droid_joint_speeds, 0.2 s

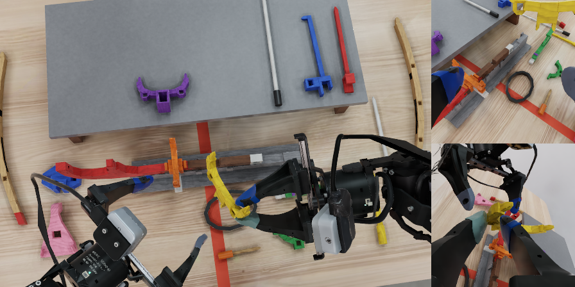R joints 25 48 -60 83 -16 19 66, 207 -28 212, -3 99 -13, 82 10 57, 16. L joints 13 -45 31 100 -23 -19 -12, 225 56 166, 55 -78 -31, -81 -59 6, 98. Camera 130 14 824, 26 -3 -97, -12 -99 0

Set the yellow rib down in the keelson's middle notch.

[-0.06, -0.12, 0.03, -0.11, -0.06, -0.19, -0.26, 1.00, -0.07, 0.15, 0.07, -0.12, 0.15, 0.18, 0.20, 0.00]
